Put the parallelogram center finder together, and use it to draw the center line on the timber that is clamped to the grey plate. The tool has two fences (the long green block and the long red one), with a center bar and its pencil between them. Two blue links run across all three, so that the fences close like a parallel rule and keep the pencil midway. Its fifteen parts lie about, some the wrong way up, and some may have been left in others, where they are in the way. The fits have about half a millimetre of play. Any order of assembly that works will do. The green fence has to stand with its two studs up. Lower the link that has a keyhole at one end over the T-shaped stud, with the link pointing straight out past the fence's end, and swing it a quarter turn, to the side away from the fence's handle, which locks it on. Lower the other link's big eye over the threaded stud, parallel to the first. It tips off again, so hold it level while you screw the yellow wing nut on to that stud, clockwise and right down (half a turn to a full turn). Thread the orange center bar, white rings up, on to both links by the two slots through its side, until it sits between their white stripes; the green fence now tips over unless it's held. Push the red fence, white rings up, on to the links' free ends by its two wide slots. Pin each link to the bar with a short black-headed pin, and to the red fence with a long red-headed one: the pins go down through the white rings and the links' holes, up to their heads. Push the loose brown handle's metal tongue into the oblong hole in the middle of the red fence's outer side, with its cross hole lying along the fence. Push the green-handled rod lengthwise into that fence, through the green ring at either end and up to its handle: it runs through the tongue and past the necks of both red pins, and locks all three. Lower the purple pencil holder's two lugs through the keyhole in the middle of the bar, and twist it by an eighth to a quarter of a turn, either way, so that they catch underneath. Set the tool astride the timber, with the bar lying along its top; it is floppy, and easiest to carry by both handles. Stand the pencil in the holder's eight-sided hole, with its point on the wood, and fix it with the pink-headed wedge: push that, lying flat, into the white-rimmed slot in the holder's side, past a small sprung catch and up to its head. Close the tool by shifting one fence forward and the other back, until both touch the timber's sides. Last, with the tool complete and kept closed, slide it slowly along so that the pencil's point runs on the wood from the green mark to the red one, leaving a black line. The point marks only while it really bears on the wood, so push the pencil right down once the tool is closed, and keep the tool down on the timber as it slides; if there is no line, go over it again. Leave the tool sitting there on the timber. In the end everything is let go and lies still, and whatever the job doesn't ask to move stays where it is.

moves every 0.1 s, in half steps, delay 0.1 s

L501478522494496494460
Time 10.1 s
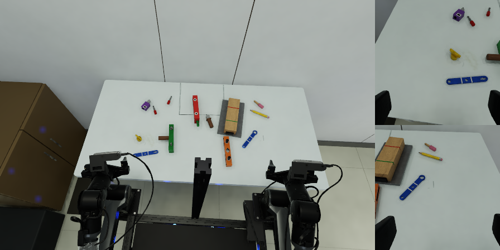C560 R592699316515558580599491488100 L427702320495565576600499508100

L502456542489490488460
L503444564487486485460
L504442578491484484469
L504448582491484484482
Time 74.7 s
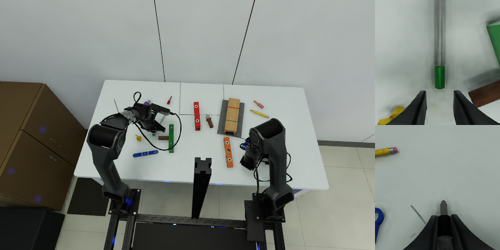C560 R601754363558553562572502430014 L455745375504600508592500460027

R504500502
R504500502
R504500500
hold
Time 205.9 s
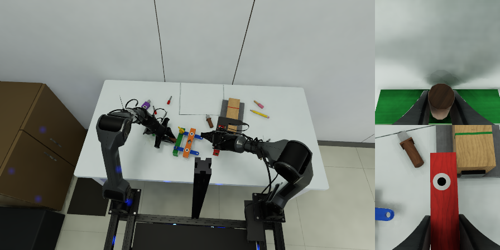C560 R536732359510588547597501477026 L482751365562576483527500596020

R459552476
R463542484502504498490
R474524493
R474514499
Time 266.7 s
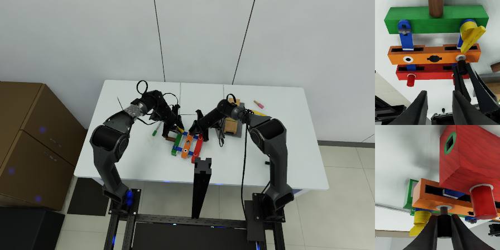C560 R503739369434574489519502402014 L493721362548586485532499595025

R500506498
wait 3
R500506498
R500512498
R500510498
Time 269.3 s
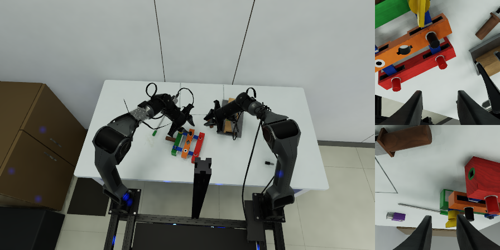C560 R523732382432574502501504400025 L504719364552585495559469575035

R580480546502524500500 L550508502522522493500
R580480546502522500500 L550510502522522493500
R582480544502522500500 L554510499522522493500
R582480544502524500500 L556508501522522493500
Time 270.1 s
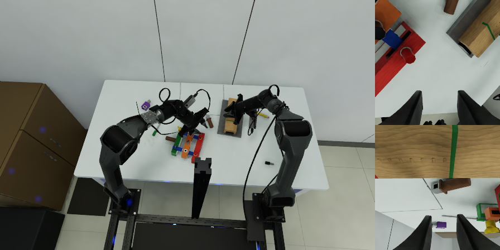C560 R549732394435574519475503403025 L519721363557582501572449548035

R588486540504524500500 L560510497524522493500
R588488536502524500500 L560510497524522493500
R586488534502522500500 L560510497524522493500
R590486534502524500500 L560510495524522493500
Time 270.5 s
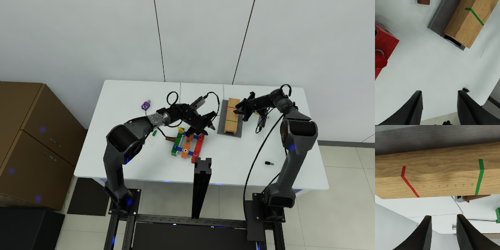C560 R562732399439574527463503407025 L527722363560580503575442532035

R591486528502524500500 L562510495524522491500
R589486524502522500500 L560510495524522491500
R587488514500522500500 L568512493526524491500
R584488504498522502500 L576514488530528491500
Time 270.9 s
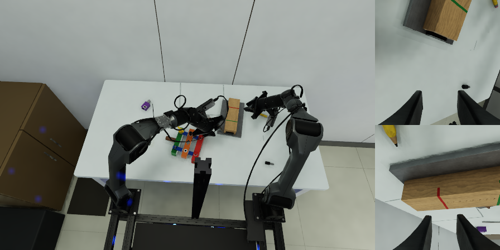C560 R576733403443574535451503413025 L536724361564577504576436515035

R558486501500516502500 L581516486534530490500
R532486500500508500500 L583518484536532490500
R512486501 L581518484535532488500
R506486502 L579518484535532488500
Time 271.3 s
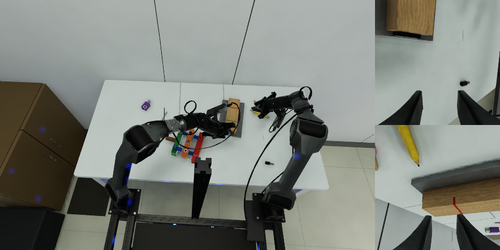C560 R584733403445574538445502417025 L549727359569573505573432490035

R506486502 L577520484535532488500
R506486502 L577520482536530490500
R506488502 L575520480534530490500
R506488504 L571520479534532490500
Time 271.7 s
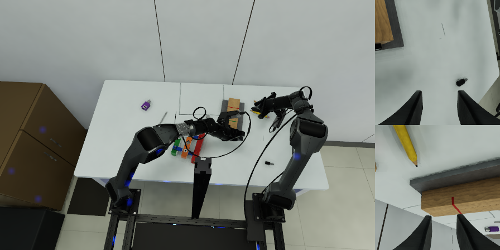C560 R584733403445574538444501417025 L561730356574567504564432464035

R504490504 L567520479534532490500
R502492502 L565522477536532490500
R500496500 L563522477536530490500
L559522475535530488500
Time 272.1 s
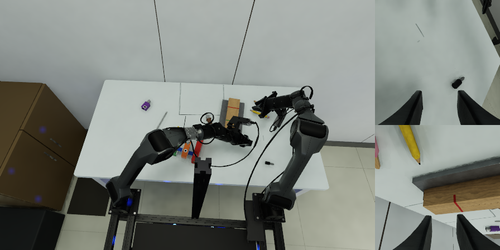C560 R585731403445574539444502417025 L571734352578563501551437441035

L555522475533530488500
L551522476534532490500
L547524476534532490500
L543524472534532490500
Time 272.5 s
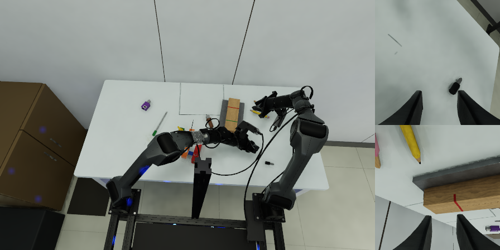C560 R585731403445574539444502417025 L580738350581558499536448423035

L537524468534534490500
L534522464532534490500
L528520465532536490500
L524520465532536490500
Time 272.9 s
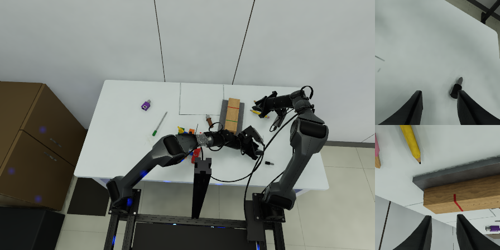C560 R585731403445574539444502417025 L585741347584555495519463409035

L518518467532536490500
L512520467532534490500
L507518470530532491500
L503514472528530491500
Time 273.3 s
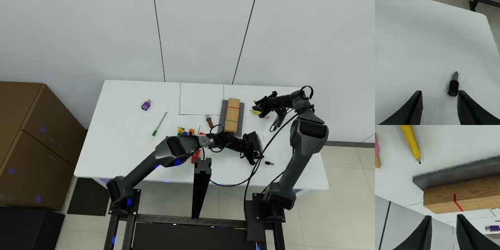C560 R585731403445574539444502417025 L588744344584552489499480402035

L501512476520526493500
L497512478518524493500
L493512482518522495500
L489512486520522493500
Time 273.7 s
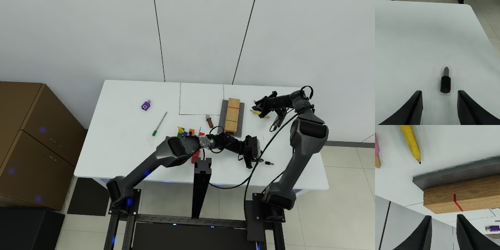C560 R585731403445574539444502417025 L588746340584551483484494401035

L491512488512514495500
L494512490504508498500
L496510492
L496510494
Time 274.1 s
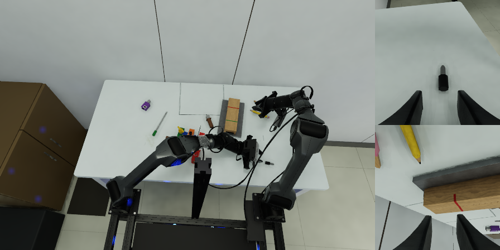C560 R585731403445574539444502417025 L587746340585550481477503403035

L496510494
L496510494
L496510494
L498508496
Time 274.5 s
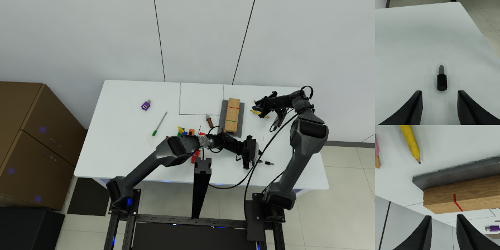C560 R585731403445574539444502417025 L587746339585550481477502403035

L498504498
hold
hold
hold
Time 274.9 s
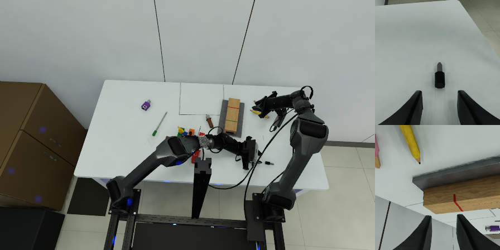C560 R585731403445574539444502417025 L587747339584550480476501403035

hold
L518508493
L529518489500502500500
L529516489
L529516485
L531512486
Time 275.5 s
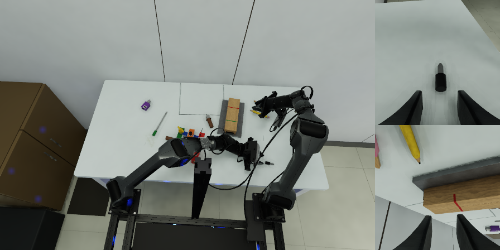C560 R585731403445574539444502417025 L590750338584550479476500403035

L528506491
L526506491
L522506493
L522504495
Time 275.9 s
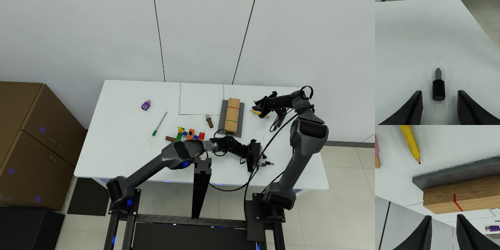C560 R585731403445574539444502417025 L593752337584550478475499403035

L520504495
L520504497
L520502497
L518502497
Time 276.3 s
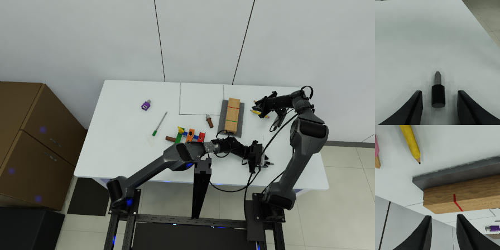C560 R585731403445574539444502417025 L596754336584550478475499403035

L514500497
L510496498
L508494500
L508494500
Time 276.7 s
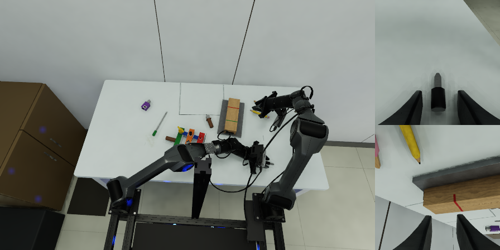C560 R585731403445574539444502417025 L597755336584550478475499403035

L508494500
L508494500504500500491
L506496500504500500491
L502498502502500500495
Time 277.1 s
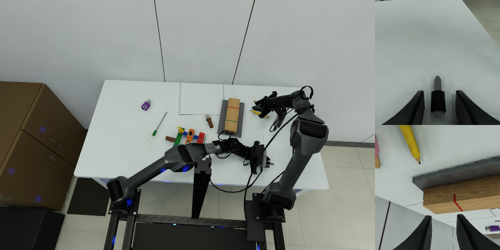C560 R585731403445574539444502417025 L597754336584550478475500403029

hold
hold
hold
L500500502500500500473
L500500500500500500473
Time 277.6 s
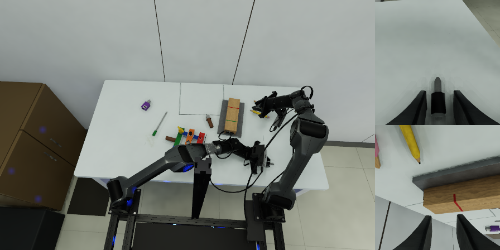C560 R585731403445574539444502417025 L598754336584550478475501403020

L500500500500500500488
L500500500500500500488
L500500500500500500488
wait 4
L500474500
L498446500
L486434501511506512490
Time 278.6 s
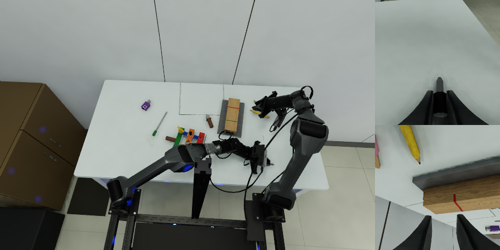C560 R585731403445574539444502417025 L597753336584551479475501403013

L472430501519512521490
L448442501524516531490
L430450501526518533490
L416462504526518535490
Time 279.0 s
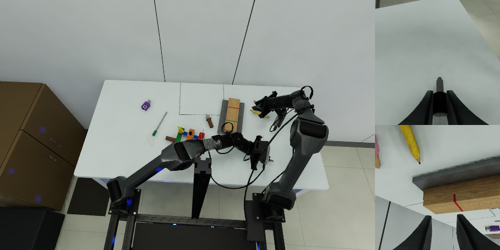C560 R585731403445574539444502417025 L593743337576562480469508405013

L408472506524518535490
L428486507515512527490
L426488508515512525490
L418488510517512527490
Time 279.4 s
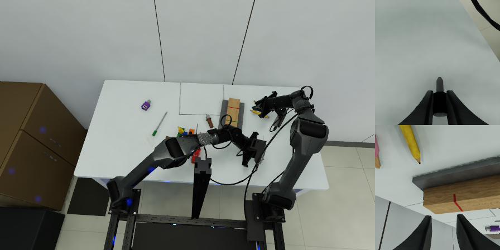C560 R585731403445574539444502417025 L581737338563576482458514410013

L424488508515510523490
L420486510517510523490
L414486510517512525490
L420488508515510525490
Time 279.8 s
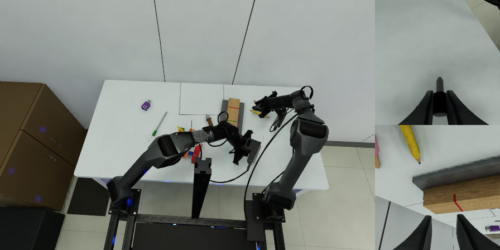C560 R585731403445574539444502417025 L569734339552584487451517415013

L416488510517510525490
L410490510519510527490
L416492510517510525490
L412492508517512527490
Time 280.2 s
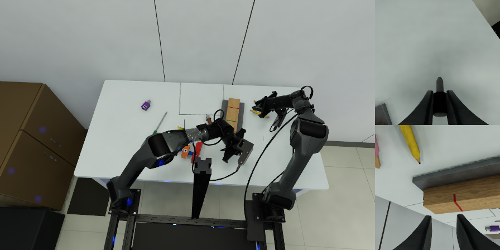C560 R585731403445574539444502417025 L557732341540591493443519420013

L408492508517512527490
L416494506515512525490
L414494508517512527490
L408494510519514527490
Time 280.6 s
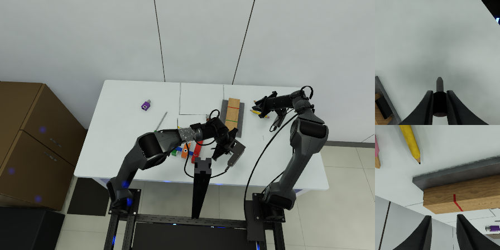C560 R585731403445574539444502417025 L544729342528596501436519426013

L414496508517512525490
L412496506517514527490
L408496506519514529490
L418496504517514527490
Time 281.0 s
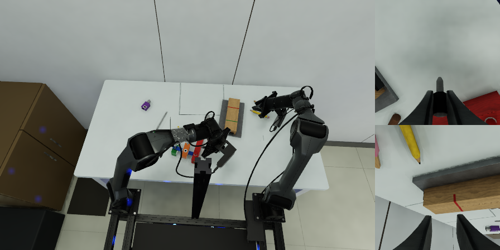C560 R585731403445574539444502417025 L532728344516598510429518432013

L414498504517514529490
L410500504520516531490
L422500502515514525490
L418502506519514529490
